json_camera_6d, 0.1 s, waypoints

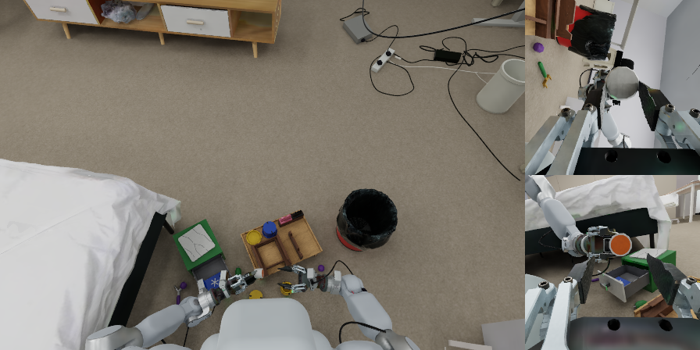R 68 412 1263, -99 -15 -1, 10 -75 65, 62. L -27 406 1269, 89 -43 15, -20 -66 -72, 38. Camera 1562, -1 -50 -87
{"right": {"position": [0.068, 0.412, 1.263], "rotation": [0.102, -0.643, -0.759, 0.105, -0.752, 0.651], "gripper": 0.062}, "left": {"position": [-0.027, 0.406, 1.269], "rotation": [-0.413, -0.612, 0.675, -0.197, -0.663, -0.722], "gripper": 0.038}}

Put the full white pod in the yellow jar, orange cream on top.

{"right": {"position": [0.068, 0.412, 1.263], "rotation": [0.102, -0.642, -0.760, 0.105, -0.753, 0.650], "gripper": 0.062}, "left": {"position": [-0.022, 0.407, 1.268], "rotation": [-0.403, -0.608, 0.684, -0.222, -0.660, -0.718], "gripper": 0.000}}
